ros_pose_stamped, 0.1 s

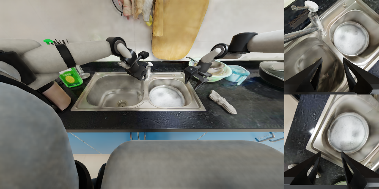R 456 -211 97, -13 21 -97, 87 50 -1, 58. L 524 70 108, 40 -36 -84, -67 -75 0, 58. Base. Camera 65 58 426, 70 1 -72, 0 -100 -1
right_pose: {position: {x: 0.4560, y: -0.2112, z: 0.0973}, orientation: {x: -0.497, y: -0.859, z: -0.059, w: 0.109}}
right_gripper: {position: 0.0583}
left_pose: {position: {x: 0.5237, y: 0.0704, z: 0.1084}, orientation: {x: 0.896, y: -0.343, z: 0.263, w: 0.099}}
left_gripper: {position: 0.0584}
base: {forward: 0.0000, left: 0.0000, turn_left: 0.000}

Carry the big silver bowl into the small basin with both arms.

finished: true
